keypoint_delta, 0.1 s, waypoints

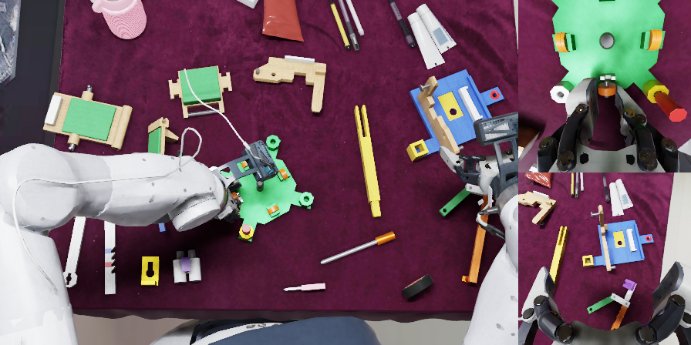R 370 1130 338, -19 55 81, 97 -1 23, 126. L -49 1283 266, 28 95 16, 49 1 -87, 20. Camera 1326, 0 97 24, 100 0 0

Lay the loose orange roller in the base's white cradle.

L500506498492500519512500484
